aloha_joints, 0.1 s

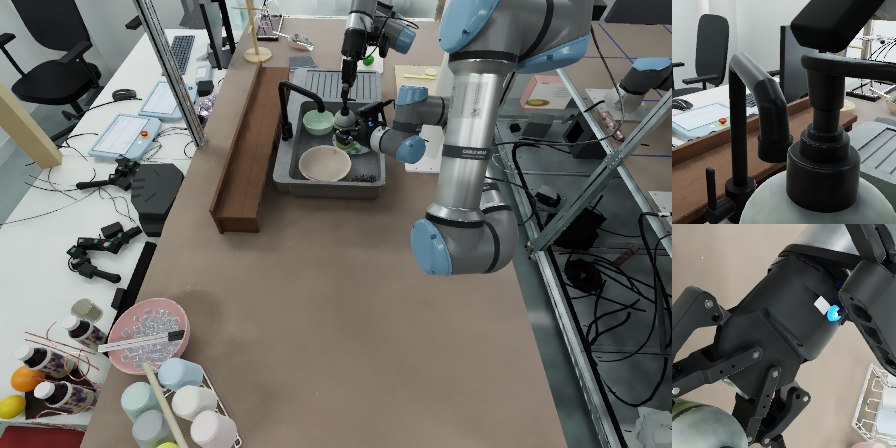R joints 25 -34 100 -63 104 -81, 380 202 394, 18 75 -64, 15 62 77, 0. L joints -18 -99 -136 37 69 159, 379 203 275, 60 -72 -35, -77 -64 0, 66. Camera 378 1117 1003, 2 -58 -81, -100 -4 1
[-0.313, -1.731, -2.371, 0.640, 1.196, 2.767, 0.75, 0.437, -0.591, 1.741, -1.098, 1.820, -1.408, 0.00]

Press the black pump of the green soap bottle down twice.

[-0.313, -1.731, -2.371, 0.640, 1.196, 2.767, 0.30, 0.434, -0.596, 1.733, -1.090, 1.816, -1.409, 0.00]
